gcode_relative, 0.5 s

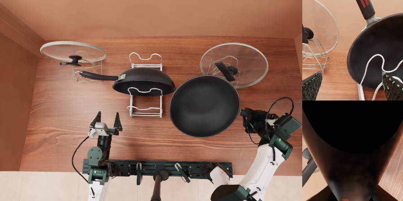R 283 -389 192, 65 12 -75, -76 12 -64, 29. L 259 231 226, 100 -7 -3, -6 -99 11, 83. Camera 151 0 1019, 22 5 -98, 2 -100 -5

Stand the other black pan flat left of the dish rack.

T1 G91 G1 X-10.7 Y-12.1 Z-39.7 A-1.7 B19.2 C7.4 S0.0
T2 G91 G1 X40.0 Y-14.7 Z47.9 A-17.9 B-2.2 C0.8 S68.5
